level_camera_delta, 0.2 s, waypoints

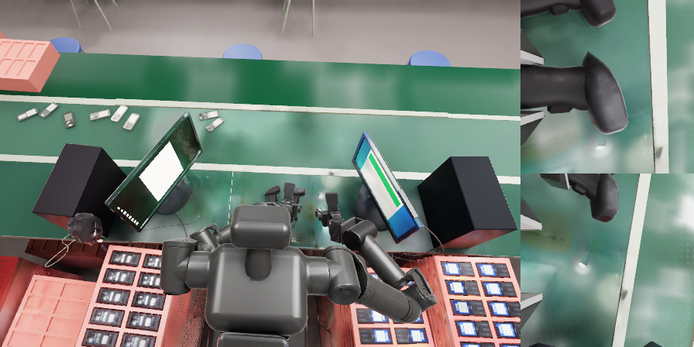R 298 1279 475, 1 76 65, 99 -9 9, 61. L 158 1362 524, 28 83 48, 95 -18 -25, 45. Camera 1441, 0 89 46, 100 0 0

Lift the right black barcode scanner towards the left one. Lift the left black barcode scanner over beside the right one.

R500500500500500500501 L503527499499500499475
